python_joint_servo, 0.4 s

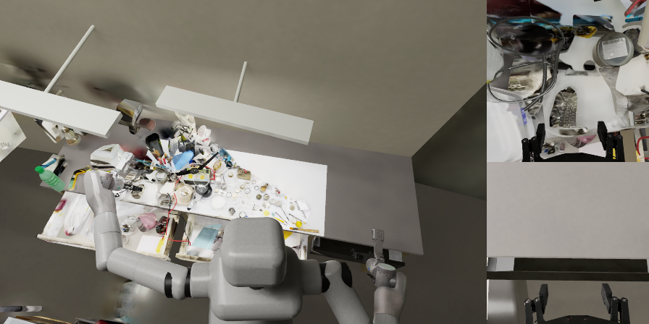R joints -69 25 44 -116 42 35 15, 153 -513 20, 53 -10 -85, -19 -98 0, 70. L joints -49 64 42 -54 -16 49 -62, 482 564 94, 34 -11 -94, -31 -95 0, 70. Camera -112 37 1357, 50 -1 -87, -3 -100 0
right.servo_j([-1.202, 0.438, 0.760, -2.019, 0.729, 0.610, 0.270])
right.gripper.move(0.070)
left.servo_j([-0.854, 1.123, 0.731, -0.935, -0.273, 0.850, -1.080])
left.gripper.move(0.070)

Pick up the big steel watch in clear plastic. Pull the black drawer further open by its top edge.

right.servo_j([-1.186, 0.453, 0.754, -1.929, 0.710, 0.602, 0.302])
left.servo_j([-0.873, 1.072, 0.761, -0.852, -0.246, 0.822, -1.071])
